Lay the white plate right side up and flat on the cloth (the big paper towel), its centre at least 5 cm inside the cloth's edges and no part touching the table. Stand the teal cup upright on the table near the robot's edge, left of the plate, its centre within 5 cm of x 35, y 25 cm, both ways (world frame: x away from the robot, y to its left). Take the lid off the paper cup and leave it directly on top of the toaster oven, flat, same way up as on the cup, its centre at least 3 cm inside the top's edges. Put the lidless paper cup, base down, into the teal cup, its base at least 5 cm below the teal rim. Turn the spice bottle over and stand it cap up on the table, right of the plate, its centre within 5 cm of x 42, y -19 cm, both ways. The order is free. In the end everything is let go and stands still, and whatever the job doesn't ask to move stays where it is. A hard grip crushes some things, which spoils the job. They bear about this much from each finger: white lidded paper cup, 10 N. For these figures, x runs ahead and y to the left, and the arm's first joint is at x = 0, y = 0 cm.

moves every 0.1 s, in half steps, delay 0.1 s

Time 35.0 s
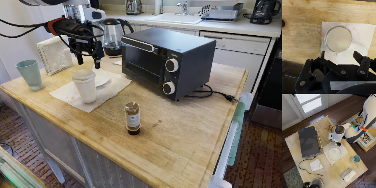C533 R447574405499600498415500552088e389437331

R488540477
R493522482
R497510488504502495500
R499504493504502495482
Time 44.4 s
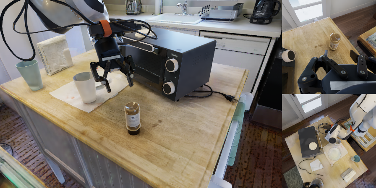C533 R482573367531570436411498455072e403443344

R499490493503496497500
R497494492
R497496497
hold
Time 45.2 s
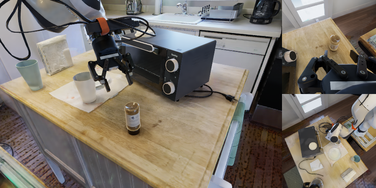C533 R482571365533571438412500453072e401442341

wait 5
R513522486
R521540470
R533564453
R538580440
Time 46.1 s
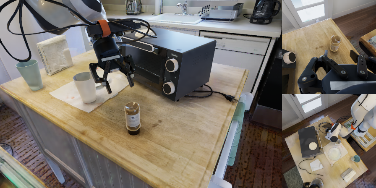C533 R484575363534571438412501453072e403443343

R536578441
R532572446
R524556458
R518546468
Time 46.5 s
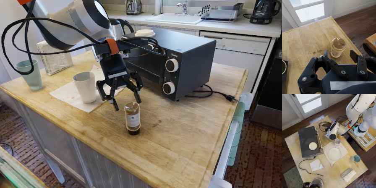C533 R489585354533570437412500453072e409446345

R515534476
R515528480
R512520488502500501460
R509514493502500501460
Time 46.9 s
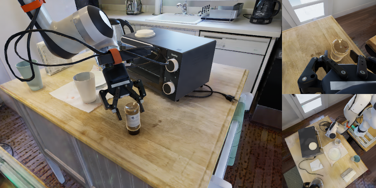C533 R490589350533570437412500453069e412447347

R507508499502500501460
R506504500502500501464
R506504500502500501474
R506504500502500501479
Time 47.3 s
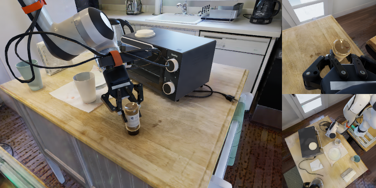C533 R490590350533570437412500453043e413448347

R504480500502500501479
R504456502502500501479
R501430503
R497408503
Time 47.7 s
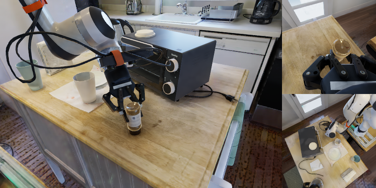C533 R492588350534571438412501453043e412447345

R490418498
R483440495
R475464492496502505490
R471480488495502507490
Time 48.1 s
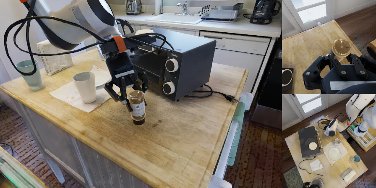C533 R495580351536571439412503452043e408444342

R470486489495502507490
R472484490495502507490
R479484493
R486486496
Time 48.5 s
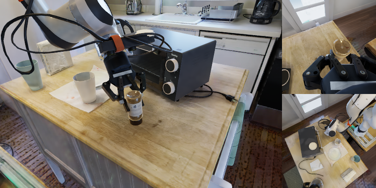C533 R492579350534571438412500453043e407444341

R493490497
R496496498
hold
hold
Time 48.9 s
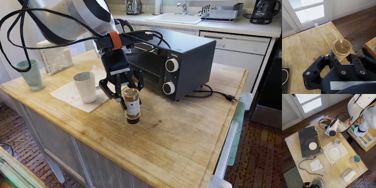C533 R491577350533571438412500453043e406443340

R504502502
R504502502
R504502502
R504502502
R504502502
R504502502
R504502502
R501488518513498505490
R498472532525496513490
R495460559548490525490
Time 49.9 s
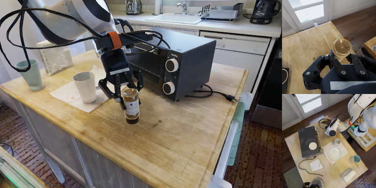C533 R490577351531573440412498453043e404442338

R495450574564488534490
R494452576573486537490
R491460572573484537490
R489478567570484536490
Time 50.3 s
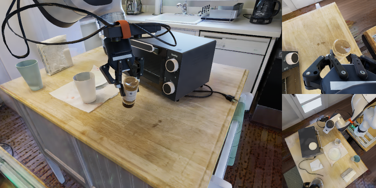C533 R488571364515594469415496448043e400439332

R488494564566486534490
R489510563564486534490
R496518561561486535490
R505530561562486537490
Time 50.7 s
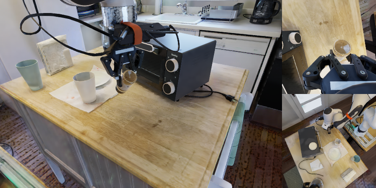C533 R484571375495600504419498442043e399439329

R509544560562486544490
R512564555563484551490
R518582551564484553490
R523602538557486550490
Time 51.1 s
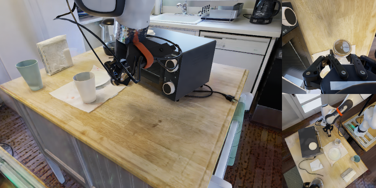C533 R480575385469588537423500436043e410444334

R526618526549488544490
R526616515531492530490
R523604512516494518490
R518580508507496509490
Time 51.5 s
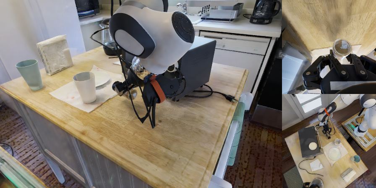C533 R481590387453572551427500432043e428455339

R514554508
R511530505
R512516498e520514484
R509510495502502501532e515508480
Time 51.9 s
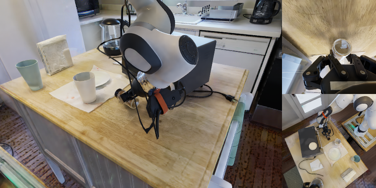C533 R482596389451571551428500431043e434460341

R508510491499502502532
R506512485497502501532
R506514485496502500523
R504512486486500492514
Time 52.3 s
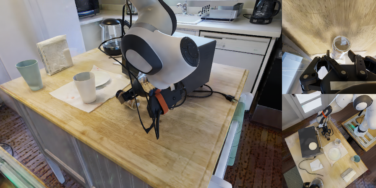C533 R483595389451569553427501432066e434460340

R502510490475500481500
R497504497461500468500
R486492503450502459500e411434516
R477480503445502451500e392424519
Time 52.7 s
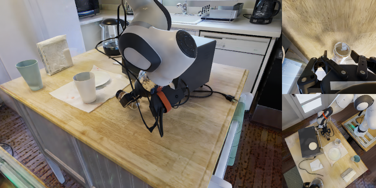C533 R486599388460582541428500431075e431458342

R471472501442502447500
R469472496443502445500
R471476488445504446500
R476476496449498446500
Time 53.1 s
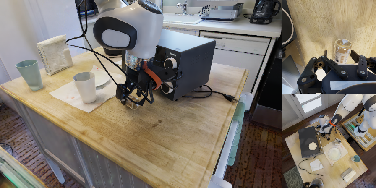C533 R485600385484598511425495434075e419451347

R479464524455492446500
R472460547459488448500
R466466555461488449500
R477480534459494448500
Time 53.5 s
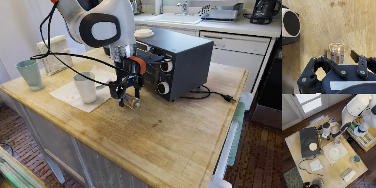C533 R484597387510598485427497432075e409450354

R489494506455500448500
R499504493451502447500
R495508511446496447500
R493508527453494452500
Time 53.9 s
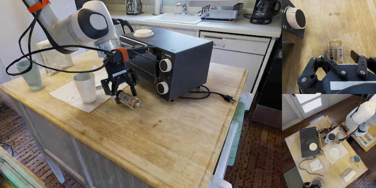C533 R482597386532587463427498432075e399452365

R505506519458498456500e433566602
R522500505473500467500e460550568
R530492495483502478500
R529486493493504486500
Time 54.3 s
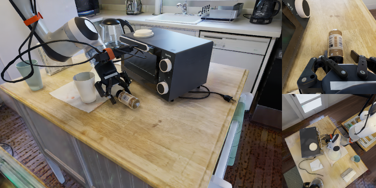C533 R480600389546574451428498430075e391459377

R522482494498504490500
R517480496499504493500
R510482496498504495500
R505486498
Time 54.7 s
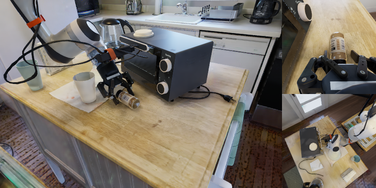C533 R483599388548572449427499431075e390461378

R502492501
R497494501
R496496500
R496498498
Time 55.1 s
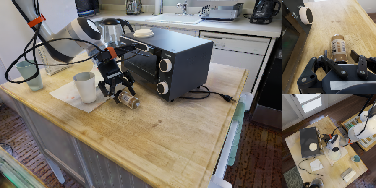C533 R483598388548571448427500432075e390461378

hold
hold
hold
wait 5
R496500498500498500460
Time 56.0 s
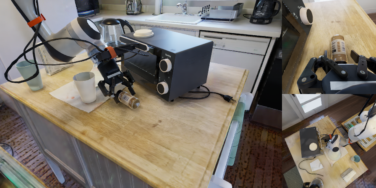C533 R483598388548571448427500432075e390460378

R498500499500498500460
R497500501502500501460
R499500502502500501461
R499500502502500501471
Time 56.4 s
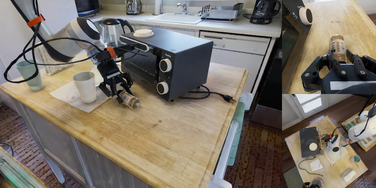C533 R483598388548570448427500432048e390460378

R499500502502500501477
R499490502508500506478
R501478503514500513478
R499468502530500528490
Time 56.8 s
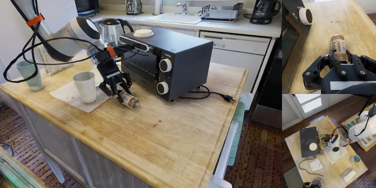C533 R483597388548572449427500432044e391458375

R499460502542500539490
R496456500553500550490
R493452501559500555490
R489456506561498556490
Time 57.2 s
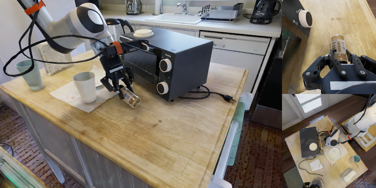C533 R483592388531588465426499433044e397450362

R489460511562496554490
R490470513559496551490
R492478514558496548490
R495488513556496548490
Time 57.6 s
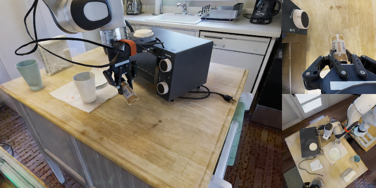C533 R482587388504600494425499433044e404444347

R495492513555496549490
R501494518557496550490
R506496522559496551490
R513506525560496549490
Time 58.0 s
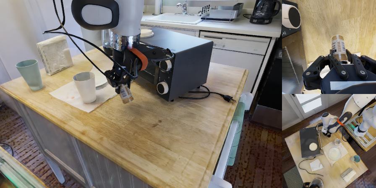C533 R479584387478595521426498433044e409444341

R518520525558496548490
R522530525551496543490
R524538525546498539490
R526546526534498527490
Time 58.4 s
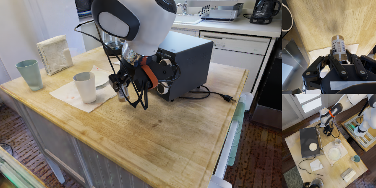C533 R478583387457579544426498432044e418449341

R523550527525498519490
R521542526516498509490e561546509
R519530527511498505490e545534502
R518520525510500502540
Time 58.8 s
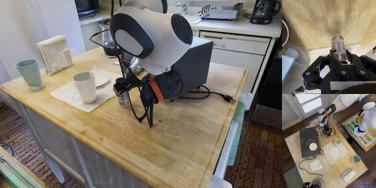C533 R478587388452572549427498432044e426454342

R518514519508500501540
R516516513506500500540
R515516511506500502535
R511518509506500502525
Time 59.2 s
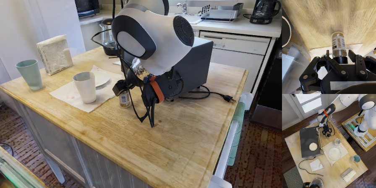C533 R480587389452572550427499431073e427455342

R509516508504500502515
R506512507504500502505
R502504505
hold
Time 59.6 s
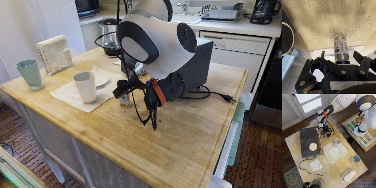C533 R481590390451570551427499431088e430457342

R500494500
R498494499
R496494498
R496496498
R496496498
R496496498
R496496498
R496496498
R496482479
R495470461
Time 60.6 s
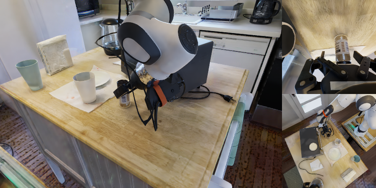C533 R481589391451570552427500431088e430457342

R505448437
R514432421
R513426423496502498500
R507428431496506498500
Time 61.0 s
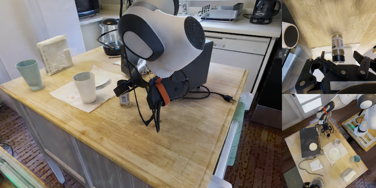C533 R483583384451569553426501432088e428454338

R468436447494516500500
R430442460493524501500
R379458473492540503500
R345472482493554501500
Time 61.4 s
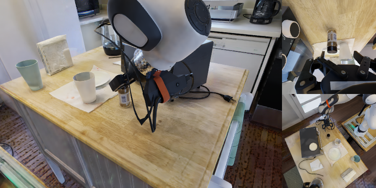C533 R480572376457569558420500440088e417447331

R324496495494564500500
R314512504494566498500
R340524508494554498500
R372530511494542498500
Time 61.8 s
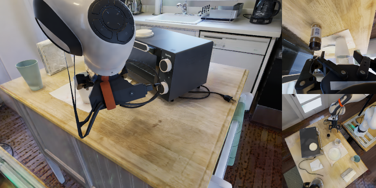C533 R456574377475568569406499466088e398438322

R425520507493526497500
R467510501493514495500
R494502498493508495500
R508498497495506496500
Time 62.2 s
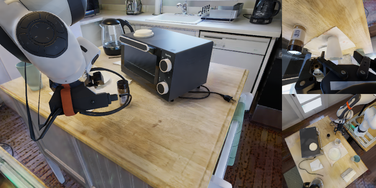C533 R446576378481569570403498475088e388436318

R510498498495504496500
R510500498495504496500
R506500500
hold
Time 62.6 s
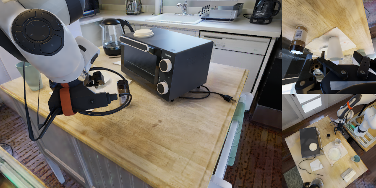C533 R447576378483570569403500477088e387436317

hold
hold
hold
hold
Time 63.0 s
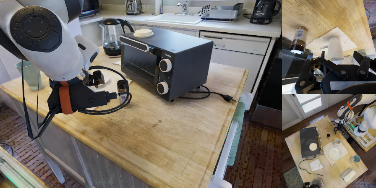C533 R447576378484571569403500477088e386436317

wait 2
R497524518
R492550540
R483576560
R479598571497494501500
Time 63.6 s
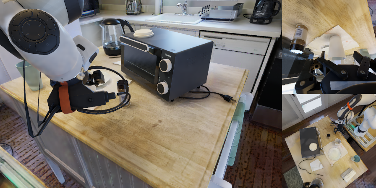C533 R446578383486569571402501481088e389437320

R484594569495492502500
R495582568496492500500
R505562561496492498500
R507546555497494497500
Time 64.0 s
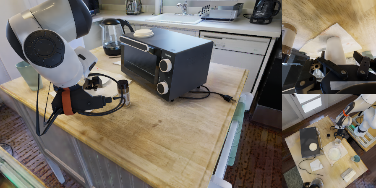C533 R441588393484570570402498479088e397438330

R508534547499494497500
R506524542
R507520529
R510518517
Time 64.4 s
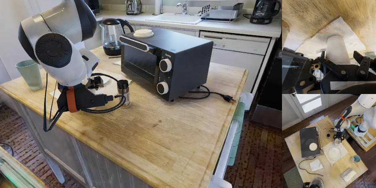C533 R440590399484570569402498479088e401440334

R511518511499496497488
R510516507499496497488
R510502507499496497491
R510488507
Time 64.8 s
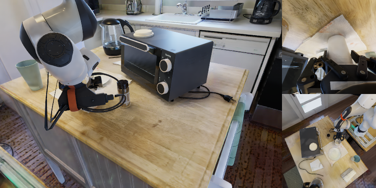C533 R441590399484570569402498479076e401440335

R508470506
R505452504
R501430503
R497414501
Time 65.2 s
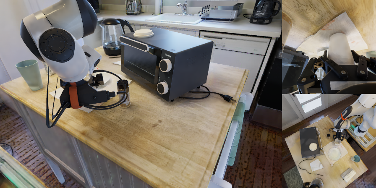C533 R443586400484571569402499478076e398439332

R493408497
R487408495
R484434491
R485458489
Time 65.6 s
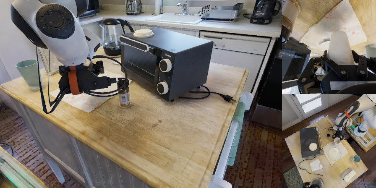C533 R444574401484570569402500478076e390437325

R484482487
R486496487
R489500489
R491500490
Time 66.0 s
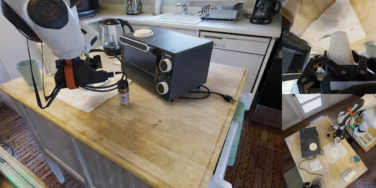C533 R443572401484570570402500478076e386436321

R494498493
R498496495
R499496497
hold
